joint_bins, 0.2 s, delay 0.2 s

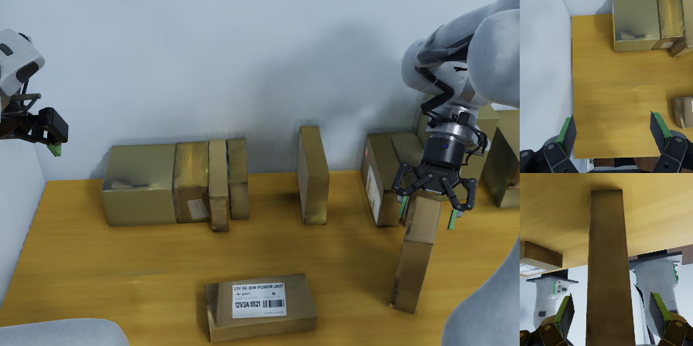R joints -2 21 -6 -114 14 87 11, 392 -301 146, -67 32 -67, -44 -90 0, 87. L joints 6 -62 6 -161 1 126 10, 350 367 381, 46 0 -89, 2 -100 1, 88. Camera -330 53 892, 77 -4 -64, -6 -100 0

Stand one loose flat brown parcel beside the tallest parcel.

128 128 128 128 128 128 128 255 128 128 128 128 128 128 128 255
